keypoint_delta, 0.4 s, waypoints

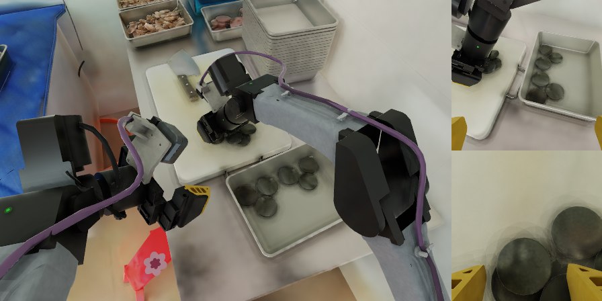R -32 540 463, -37 84 41, 78 4 62, 57. L -71 375 229, 68 48 55, 64 -2 -77, 93. Camera 593, -1 81 58, 100 1 0

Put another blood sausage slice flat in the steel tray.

R495510501502499507495497501 L500500500501499500501500500
